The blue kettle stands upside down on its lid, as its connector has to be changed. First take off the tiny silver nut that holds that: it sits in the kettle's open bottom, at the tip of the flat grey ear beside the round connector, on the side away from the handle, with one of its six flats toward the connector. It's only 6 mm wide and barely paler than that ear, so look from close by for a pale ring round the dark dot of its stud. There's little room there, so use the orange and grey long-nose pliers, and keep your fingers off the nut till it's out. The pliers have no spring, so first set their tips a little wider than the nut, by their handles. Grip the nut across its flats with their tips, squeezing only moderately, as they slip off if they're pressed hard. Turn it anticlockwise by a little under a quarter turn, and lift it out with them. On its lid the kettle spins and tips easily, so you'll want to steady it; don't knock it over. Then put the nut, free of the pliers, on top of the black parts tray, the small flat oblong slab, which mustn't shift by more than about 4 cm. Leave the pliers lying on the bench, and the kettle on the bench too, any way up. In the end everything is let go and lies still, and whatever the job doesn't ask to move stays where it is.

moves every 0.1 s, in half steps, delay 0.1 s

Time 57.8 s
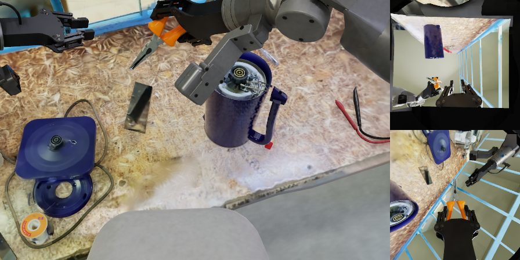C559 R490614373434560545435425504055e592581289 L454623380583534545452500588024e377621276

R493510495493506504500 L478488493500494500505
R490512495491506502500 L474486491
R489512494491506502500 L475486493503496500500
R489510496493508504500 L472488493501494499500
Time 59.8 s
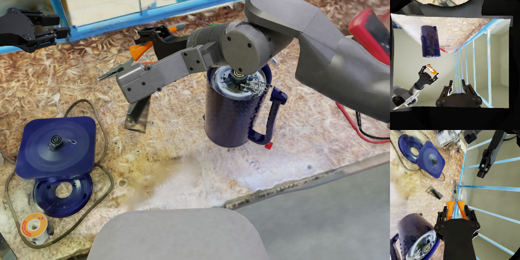C559 R480629369439564547461425553055e588582294 L444620377579534551445500584029e375622269

R495522494491506505500
R495526494490510506500
R495532494488512505500
R493532493487512506500
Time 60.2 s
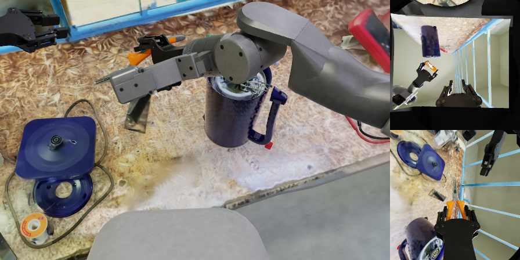C559 R479634368441565547469427561055e588584296 L444620377579534551445500584029e375622269

R495524494490510504500
R496526496490508504500
R496528496490510506500e505522517
R498534494487512506500e504526520
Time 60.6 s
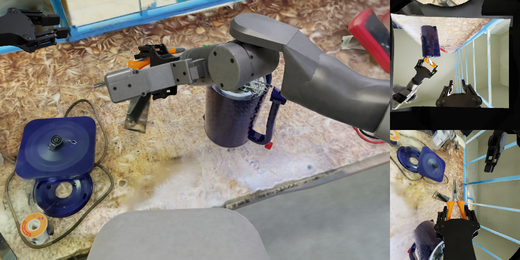C559 R478639368442566547476431568055e587586298 L444620377579534551445500584029e375622269

R496534493487512506500
R496526496491510505500
R498526494491510505500
R498530494490510506500
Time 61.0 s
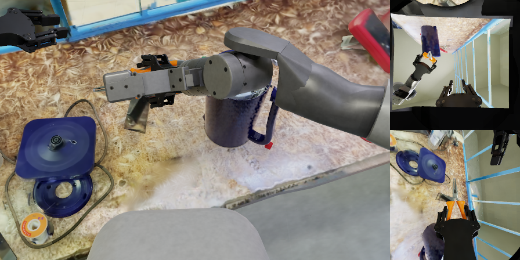C559 R478644367443567547484435574055e588589301 L444620377579534551445500584029e375622269

R499534496487512506500
R500534497487514506500
R499524496491510505500
R499526493490508504500
